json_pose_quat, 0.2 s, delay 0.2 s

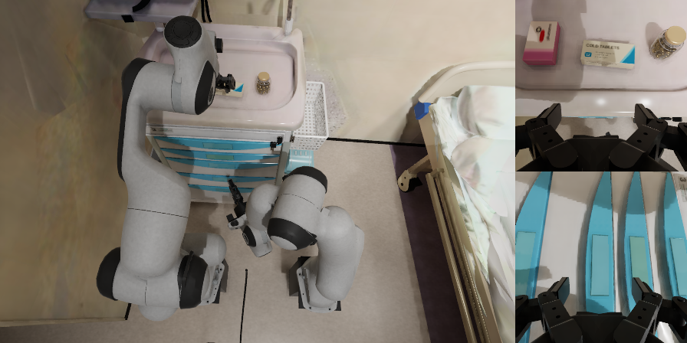R 328 153 163, 86 50 8, -9 0 100, 73. L 427 188 636, 45 1 -89, 1 -100 -1, 85. Camera -174 28 1250, 47 1 -88, 6 -100 2
{"right": {"position": [0.328, 0.153, 0.163], "rotation": [0.382, 0.326, 0.594, 0.629], "gripper": 0.073}, "left": {"position": [0.427, 0.188, 0.636], "rotation": [0.004, -0.973, -0.002, -0.232], "gripper": 0.085}}

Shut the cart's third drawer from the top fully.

{"done": true}
